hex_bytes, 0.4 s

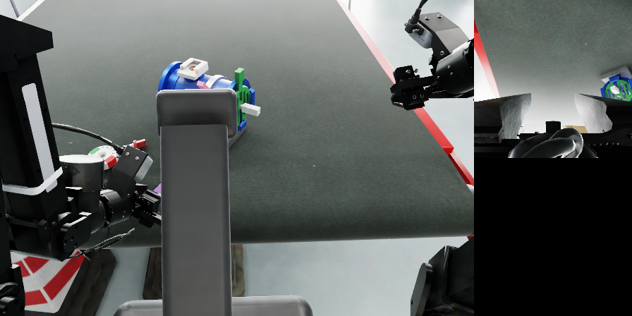R 272 304 487, -18 76 62, -96 1 -30, 60. L -166 497 465, 40 52 75, -87 -5 49, 36. Camera 507, -1 66 75, 100 1 0

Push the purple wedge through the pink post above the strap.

8008008008008008004C68087F987E8048077FEA3C
